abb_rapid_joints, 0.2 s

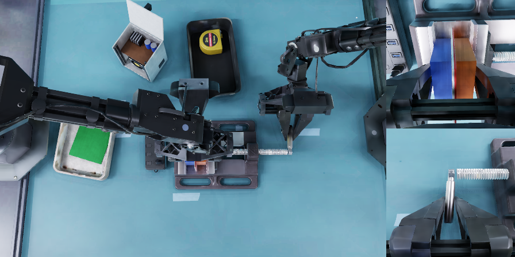R joints -29 18 39 43 68 -147, 1 -195 39, -72 -1 -69, 1 100 -2, 9. L joints -5 24 1 0 63 -94, -42 21 68, 0 0 -100, -2 -100 0, 44. Camera -152 4 806, 22 3 -98, 0 -100 -3
T_ROB_R: MoveAbsJ [-28.7,17.5,38.5,42.6,68.0,-146.8], vmax, fine, tool0;
T_ROB_R: g_MoveTo 9.2;
T_ROB_L: MoveAbsJ [-4.9,24.0,1.1,-0.4,63.2,-94.3], vmax, fine, tool0;
T_ROB_L: g_MoveTo 44.3;

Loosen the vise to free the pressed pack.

T_ROB_R: MoveAbsJ [-21.4,7.1,41.4,34.3,59.2,-133.5], vmax, fine, tool0;
T_ROB_R: g_MoveTo 0.0;
T_ROB_L: g_MoveTo 1.8;
